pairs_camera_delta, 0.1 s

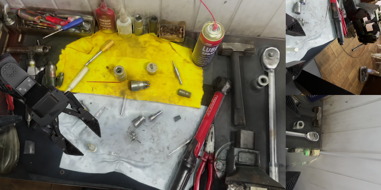R 405 5 678, 5 -60 80, 100 4 -3, 103. L -130 113 727, 56 67 49, -67 71 -21, 53. Camera 848, 0 -30 -95

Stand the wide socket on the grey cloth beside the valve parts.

L: position x=-1 y=-2 z=-11 rotation rx=-0.2 ry=-0.2 rz=+0.1 grip=+1
